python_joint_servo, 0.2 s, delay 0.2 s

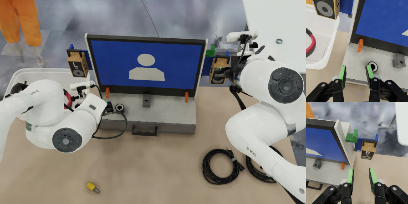R joints 31 -17 -18 -128 -22 157 22, 617 -271 354, 73 10 -67, 15 -99 1, 30. L joints -7 -1 -13 -130 84 166 -110, 600 163 164, 77 -3 -64, 15 -97 21, 41. Camera 24 -54 1009, 58 2 -82, 3 -100 0
right.servo_j([0.549, -0.294, -0.316, -2.232, -0.379, 2.744, 0.379])
right.gripper.move(0.030)
left.servo_j([-0.118, -0.012, -0.234, -2.271, 1.469, 2.900, -1.913])
left.gripper.move(0.041)

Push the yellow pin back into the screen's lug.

right.servo_j([0.630, -0.129, -0.419, -2.114, -0.203, 2.907, 0.201])
left.servo_j([-0.141, -0.155, -0.221, -2.416, 1.151, 2.931, -1.835])
left.gripper.move(0.040)
